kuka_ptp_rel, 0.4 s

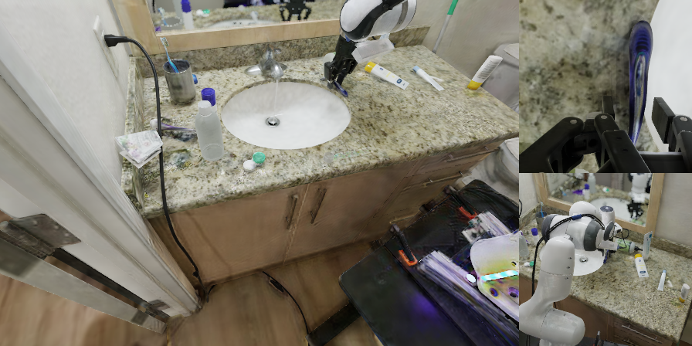R joints -7 34 1 -103 1 142 -8, 670 -72 14, 8 1 -100, 1 100 1, 38. Camera 144 570 509, 51 -34 -79, -52 -86 3

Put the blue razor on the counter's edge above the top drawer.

PTP_REL {A1 -0.07, A2 -0.08, A3 0.06, A4 -0.22, A5 0.18, A6 0.11, A7 -0.02}
GRIP(0.0)
